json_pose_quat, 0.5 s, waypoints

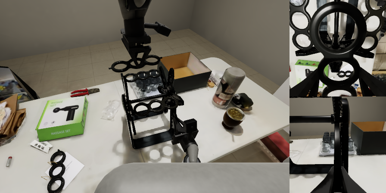R 422 -73 159, 96 28 0, 28 -96 0, 9. L 484 90 417, -1 -1 -100, -94 -34 2, 55. Base. Camera 61 60 679, 70 0 -72, 0 -100 0
{"right": {"position": [0.422, -0.073, 0.159], "rotation": [0.098, -0.702, -0.098, -0.699], "gripper": 0.009}, "left": {"position": [0.484, 0.090, 0.417], "rotation": [0.008, 0.818, -0.575, -0.003], "gripper": 0.055}, "base": [0.000, 0.000, 0.000]}

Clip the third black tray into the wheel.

{"right": {"position": [0.422, -0.072, 0.158], "rotation": [0.095, -0.702, -0.096, -0.699], "gripper": 0.000}, "left": {"position": [0.499, 0.044, 0.383], "rotation": [0.007, 0.796, -0.606, -0.005], "gripper": 0.014}, "base": [0.000, 0.000, 0.001]}
